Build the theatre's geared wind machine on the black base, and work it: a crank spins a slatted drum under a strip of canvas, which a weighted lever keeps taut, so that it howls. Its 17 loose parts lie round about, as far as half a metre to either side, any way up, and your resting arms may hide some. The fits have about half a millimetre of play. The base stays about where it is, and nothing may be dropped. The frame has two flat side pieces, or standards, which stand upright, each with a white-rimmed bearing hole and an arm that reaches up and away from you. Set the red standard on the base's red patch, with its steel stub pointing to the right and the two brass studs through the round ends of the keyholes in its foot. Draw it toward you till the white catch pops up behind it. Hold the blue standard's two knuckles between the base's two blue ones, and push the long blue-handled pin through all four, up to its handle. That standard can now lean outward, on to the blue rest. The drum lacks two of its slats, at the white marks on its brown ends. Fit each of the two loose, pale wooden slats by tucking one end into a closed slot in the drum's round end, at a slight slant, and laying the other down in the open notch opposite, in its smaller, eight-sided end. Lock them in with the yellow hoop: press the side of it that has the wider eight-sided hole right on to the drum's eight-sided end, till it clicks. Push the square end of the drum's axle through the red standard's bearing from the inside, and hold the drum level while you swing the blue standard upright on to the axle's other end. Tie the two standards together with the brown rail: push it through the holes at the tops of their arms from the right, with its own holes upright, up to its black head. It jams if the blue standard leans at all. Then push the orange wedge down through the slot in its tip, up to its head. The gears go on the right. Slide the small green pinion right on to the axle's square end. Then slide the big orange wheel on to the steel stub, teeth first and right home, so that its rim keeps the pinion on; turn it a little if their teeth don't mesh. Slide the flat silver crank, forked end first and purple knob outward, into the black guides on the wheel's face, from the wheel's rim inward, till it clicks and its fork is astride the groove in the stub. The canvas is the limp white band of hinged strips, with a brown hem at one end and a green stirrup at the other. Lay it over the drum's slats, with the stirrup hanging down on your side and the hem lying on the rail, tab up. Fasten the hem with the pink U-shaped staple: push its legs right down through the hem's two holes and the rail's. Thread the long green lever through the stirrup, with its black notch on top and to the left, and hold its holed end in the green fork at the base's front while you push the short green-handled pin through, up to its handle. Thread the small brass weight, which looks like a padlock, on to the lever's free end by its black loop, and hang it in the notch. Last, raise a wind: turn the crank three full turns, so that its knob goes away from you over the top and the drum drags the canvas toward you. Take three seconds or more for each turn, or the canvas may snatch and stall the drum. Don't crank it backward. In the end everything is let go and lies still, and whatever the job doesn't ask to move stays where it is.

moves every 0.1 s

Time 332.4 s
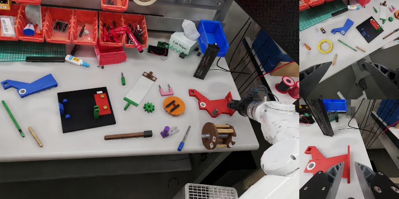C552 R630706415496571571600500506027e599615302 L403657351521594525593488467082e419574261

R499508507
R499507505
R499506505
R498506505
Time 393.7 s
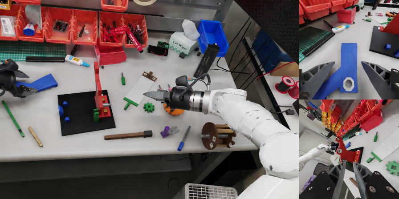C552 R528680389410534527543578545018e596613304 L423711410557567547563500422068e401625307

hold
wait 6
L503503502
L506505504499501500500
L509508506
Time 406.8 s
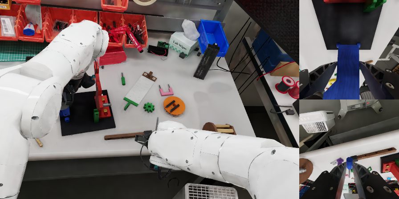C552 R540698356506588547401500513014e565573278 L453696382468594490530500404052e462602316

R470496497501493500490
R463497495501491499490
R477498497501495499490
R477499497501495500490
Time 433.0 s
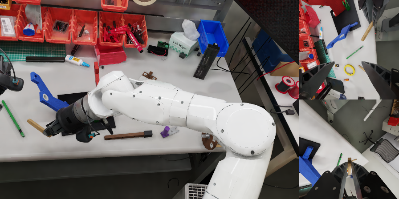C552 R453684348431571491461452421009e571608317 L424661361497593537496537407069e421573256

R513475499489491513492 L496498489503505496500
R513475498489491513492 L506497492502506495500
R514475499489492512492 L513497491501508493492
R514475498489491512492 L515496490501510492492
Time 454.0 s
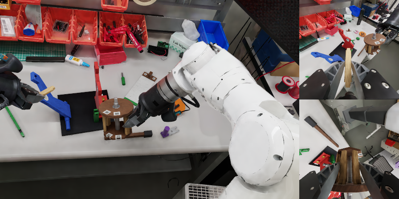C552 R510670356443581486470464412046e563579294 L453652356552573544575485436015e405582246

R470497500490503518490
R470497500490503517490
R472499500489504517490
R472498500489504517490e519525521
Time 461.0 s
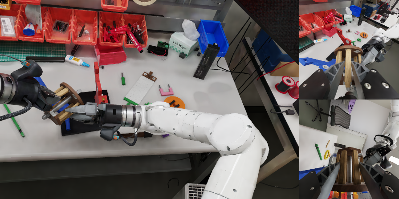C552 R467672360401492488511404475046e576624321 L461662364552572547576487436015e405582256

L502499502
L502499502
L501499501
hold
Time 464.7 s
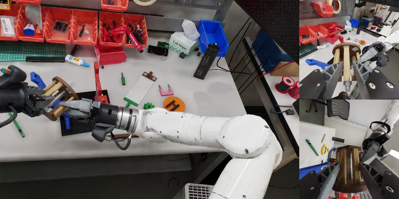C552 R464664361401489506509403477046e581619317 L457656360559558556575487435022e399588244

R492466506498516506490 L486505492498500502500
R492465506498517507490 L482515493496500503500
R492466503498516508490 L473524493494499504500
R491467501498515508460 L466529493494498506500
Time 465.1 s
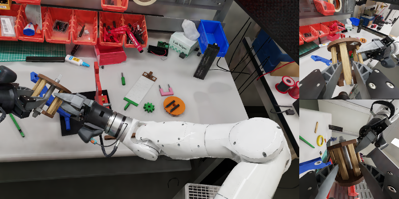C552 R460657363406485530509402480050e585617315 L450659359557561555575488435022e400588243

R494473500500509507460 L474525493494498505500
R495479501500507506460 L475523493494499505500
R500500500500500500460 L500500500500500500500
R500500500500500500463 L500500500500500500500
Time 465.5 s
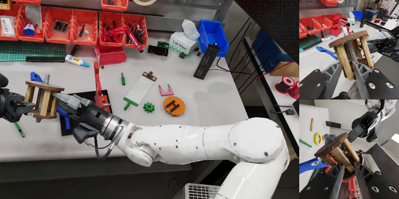C552 R460656364408484535510402481021e584617315 L445664357555565553576487437022e400588243

R502494507502504501479 L500502497
R498493501500502501480 L497500499
R499495499501500501480 L498502499
R500495499 L498502500
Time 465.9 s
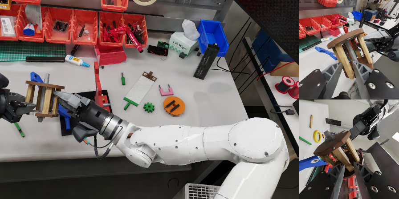C552 R460656365409484538509402481021e584617315 L445664357555565552576487436022e400588243

R500495500 L498502500
R500495500 L498502499
R500496500 L498502500
R500496500504500499490 L499501500498498499500
R500496500506501498490 L499502500497496498500
R500498500507501498490 L499502499496495497500
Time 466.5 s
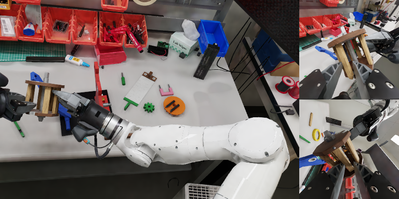C552 R460654365409483537508404475020e584617315 L445663357555565553577484439022e400588243

R500500500507501497490 L498503498495495497500
R500501501507501497490 L498502499496496497500
R500502502507502497490 L498502500496496497500
R501503502506502496490 L498501500496495497500
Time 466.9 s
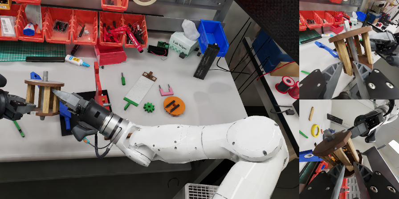C552 R460653365409481537505407465020e583616315 L445664356555566552580476445022e400587244

R500505500505501495490 L500499501497495497500
R500506500506501496490 L501499500497496497500
R499507499506501496490 L501499500496496496500
R500507500506502496490 L500498500496495496500
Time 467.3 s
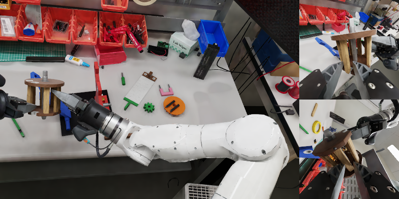C552 R460652365409481537501410456020e582614316 L445665356555566551582469452022e401587244

R500506500506502495490 L499497501497495497500
R499507500505501495490 L500497501497496497500
R499506500505501496490 L500498500497496496500
R500507501506502496490 L500498501497496496500
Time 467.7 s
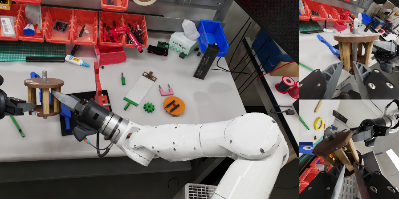C552 R460652364409481537497415448020e581613316 L445664356555566551583463459022e401586244

R501507501506502495490 L500498501497495497500
R500507501506502495490 L500497501497495497500
R500506501506502496490 L501497500497496497500
R500507500503501497490 L500498501498498498500
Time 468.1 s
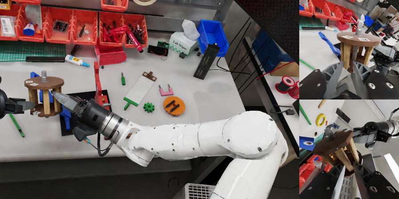C552 R460652364409481537492420440019e579612316 L445664356555566552584457466022e402585244

R500507501
R501506502 L500498501
R501506502 L501498501
R501506502 L501498501
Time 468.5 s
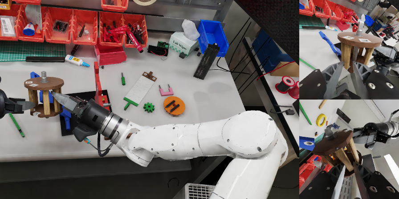C552 R460653364409482537492421440019e579612316 L445664356555566551584457466022e402585244

R501506502 L501498501
R500504502
R500502501
hold
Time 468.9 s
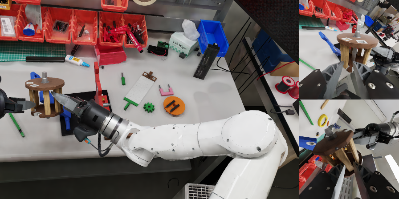C552 R460654365409483537491420440019e579612316 L445664356555566552584457466022e403585244

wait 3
L497497497
L495493495
L491487494
L490482495501501500500
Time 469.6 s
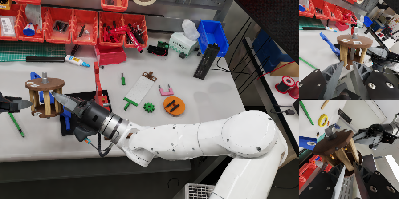C552 R460654365409483537491420440019e579612316 L443659354556565551583456465022e403585242

L491475499502503498500
L493470502502505496500
L497466508503508494500
L500465513504510493500
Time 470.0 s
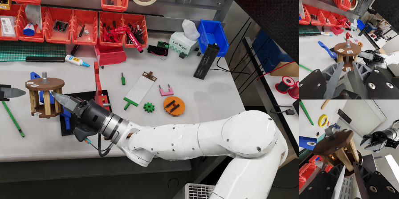C552 R460654365409483537491420440019e579612316 L442647355565560547576452456022e400588243

L502472517504513492505
L503477518505514491505
L503486519505514490505
L503491519505515489500
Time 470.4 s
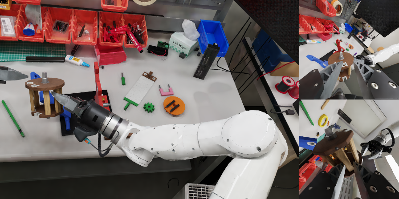C552 R460654365409483537491420440019e579612316 L444638362581547535557446438027e393595257

L503502519505514490500
L502509519505513491500
L501508511502508495500
L500510509501505497500
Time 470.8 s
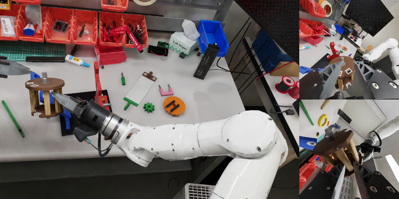C552 R460654365409483537491420440019e579612316 L445641367590536524541445428027e390601273

L502509508502505496500e498514520
L502512508501505497500e497516519
L501507506502504497500
L500506504501502498500
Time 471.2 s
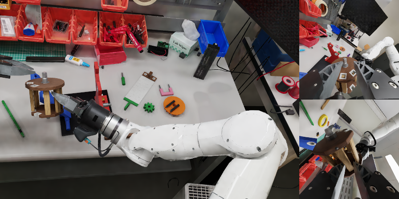C552 R460654365409483537491420440019e579612316 L446644370593531518534445424027e390606280

L500507503500501499500
L501507503501502499500
L501507503
L501507503500502499500
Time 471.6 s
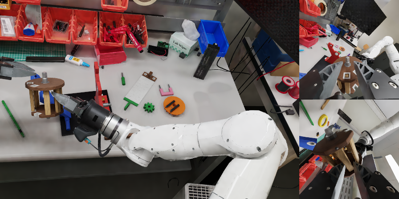C552 R460654365409483537491420440019e579612316 L446647371594529517531445423027e391607283

L501504502e498509504
L500502501e497507500
hold
hold
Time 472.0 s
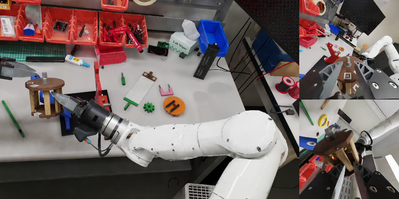C552 R460654365409483537491420440019e579612316 L446647371594529515530444422027e390609283

hold
L500501500500497502500
L501501500499494504500
L503500497498490507500
L503500496498488509500
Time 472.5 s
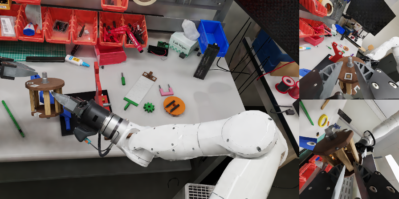C552 R460654365409483537491420440019e579612316 L446647372589537526544446428027e387608275

L505498495498487509500
L505499495498486509500e490507464
L506498494498487509500e493505468
L506498494498487509500
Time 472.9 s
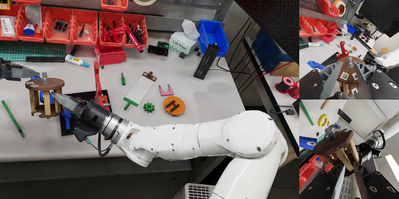C552 R460654365409483537491420440019e579612316 L447647371576550543565452441027e385608261

L505499495498487509500
L505500495498487509500
L505501495498487510500e522462479
L504501495497487511500e530454481
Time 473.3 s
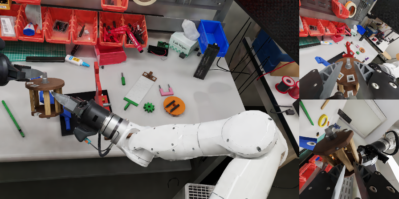C552 R460654365409483537491420440019e579612316 L449646370559559555581460457027e389600253

L501505497497488510500
L503505499498491507500
L504506501499496504500
L505506503
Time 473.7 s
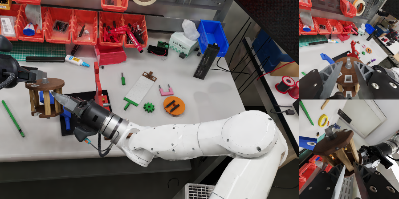C552 R460654365409483537491420440019e579612316 L450647371548565559588466467027e396591250

L503507503
L503506503e505494504
L504506504e505494504
L504506503
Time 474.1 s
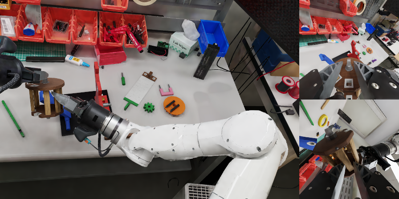C552 R460654365409483537491420440019e579612316 L451649372548565559588466466027e397590252

L503505503
L503505503
L501503502
hold
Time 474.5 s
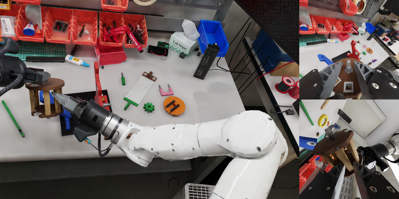C552 R460654365409483537491420440019e579612316 L452650373548565559588466466027e397589254

hold
hold
L500501500500499501473
L500501500500499500473
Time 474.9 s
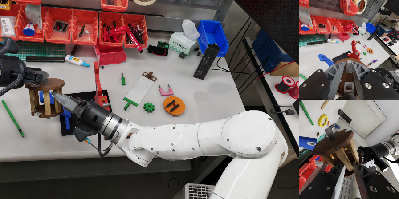C552 R460654365409483537491420440019e579612316 L452651373547565559588466467012e397589254

L501501499500500500486
L500500500500500500492
L500500500500500500492
L500500500500500500492
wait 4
R500500500500500500514
R500500500500500500507
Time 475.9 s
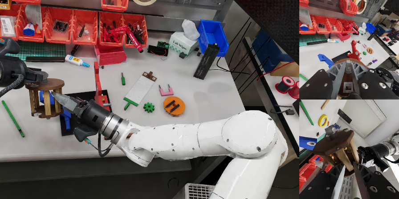C552 R460654364409483537491420440024e579612316 L452651373547565559588466467010e397589254

R500500500500500500505
hold
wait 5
R503501499
R507501497
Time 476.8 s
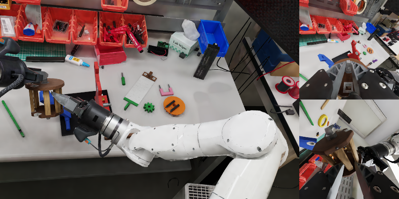C552 R460654364409483537491420440026e579611316 L452651373547565559588466467010e397589254

R511502496
R514502495500500499500
R513502496501499496504
R512501496501498494500
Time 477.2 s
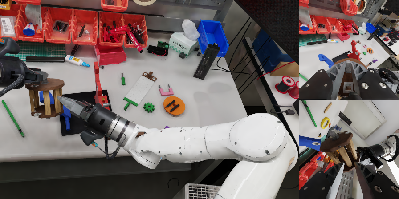C552 R465655362408485535489421440028e582609312 L452651373547565559588466467010e397589254

R509499499502498490514
R506498500502497487512
R502495501503495484522
R499495502504495483516
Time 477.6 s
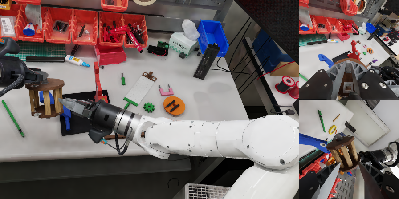C552 R467655361405503530478425438051e582598305 L452651373547565559588466467010e397589254

R498494504505495482524
R498495503505495482516
R498494504505495482518
R498495504505495482510
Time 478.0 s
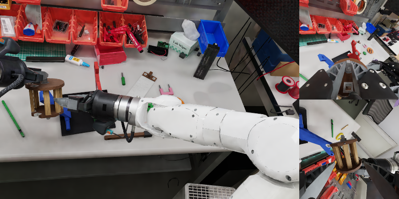C552 R466654362406526523466435432076e576587297 L452651373547565559588466467010e397589254

R498495504505495482509
R498495503504495482500
R498494503504495484500
R498494504504496486500
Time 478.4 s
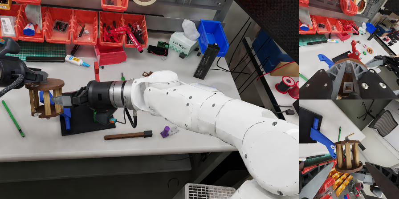C552 R465653362413547517457447427083e569580292 L452651373547565559588466467010e397589254

R498497504503497489500
R498497503503497492500
R499499502502499495500
hold
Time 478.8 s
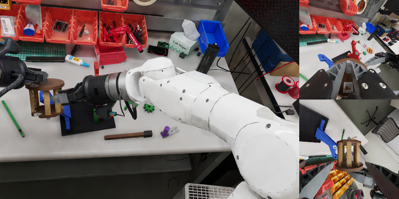C552 R464652363418554516454453424083e564577290 L452651373547565559588466467010e397589254

hold
hold
hold
R498502501
R496504501
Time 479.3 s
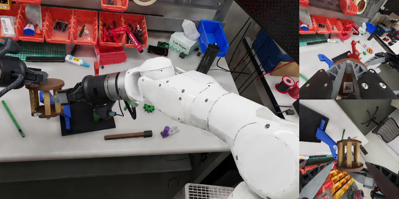C552 R464652363418555517454454424083e564577290 L452651373547565559588466467010e397589254

R494505501
R494505501
R494505502
R494505502
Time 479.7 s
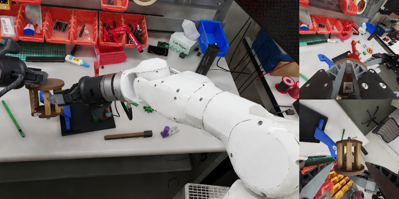C552 R462654363418555517454454424083e562578291 L452651373547565559588466467010e397589254

R494505502
R496504501
R496504501
R495504502
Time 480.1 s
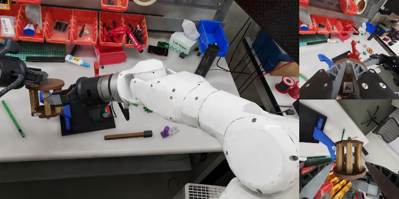C552 R460656364418555517454454424083e561578293 L452651373547565559588466467010e397589254

R493505502
R496503501
R496503501
R495504502
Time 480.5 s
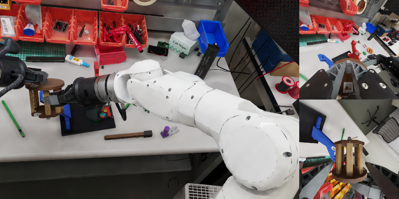C552 R458657364418555517454454424083e560579294 L452651373547565559588466467010e397589254

R493505502
R496503501
R496502501
R496503502
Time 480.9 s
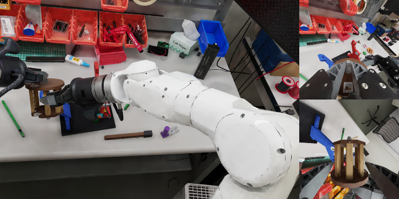C552 R456658364418555517454454424083e558579295 L452651373547565559588466467010e397589254

R497503501
R499502501
hold
hold
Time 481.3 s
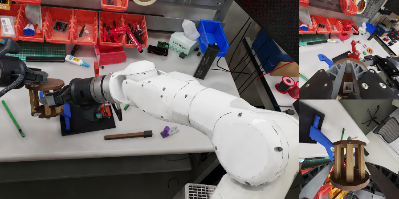C552 R456659364418555516454454424083e558580296 L452651373547565559588466467010e397589254

R499500501500499500460
R499500501500499500460
R500500500500500500460
R500500500500500500460
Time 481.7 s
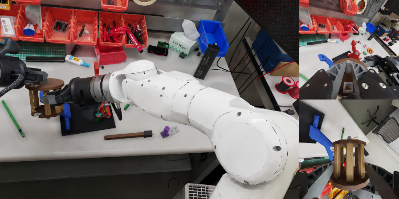C552 R455658365418555516454454424070e558580296 L452651373547565559588466467010e397589254

R500500500500500500460
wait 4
L500500500500500500515
L500500500500500500515
L500500500500500500512
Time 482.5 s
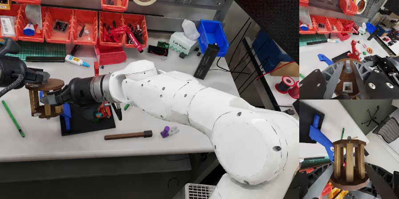C552 R455659365418555516454454424070e558580296 L452651373547565559588466467022e397589254

hold
hold
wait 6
L497497497
L495493494
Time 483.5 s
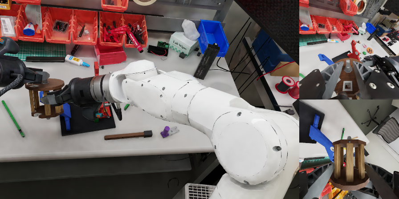C552 R455659365418555516454454424070e558580296 L451650372547565559588466467023e397589252

L491490490
L489487487
L483490485500500501500
L477493485
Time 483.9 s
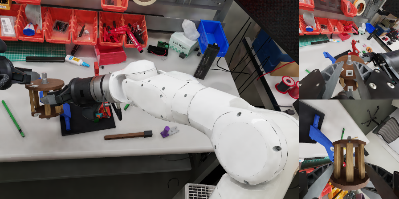C552 R455659365418555516454454424070e558580296 L446645367547566559588467467023e396591246

L471503486499502503500
L468510488499502504500e498505489
L477509493499501502500e504497492
L476513494499501503500
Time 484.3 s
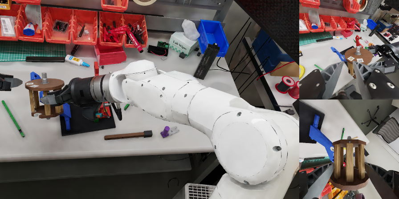C552 R455659365418555516454454424070e558580296 L436649363546569556589471464023e395593242

L472518494499503505500
L470522493499503505500e499501498
L481514496500501503500e506493499
L479516495499501504507
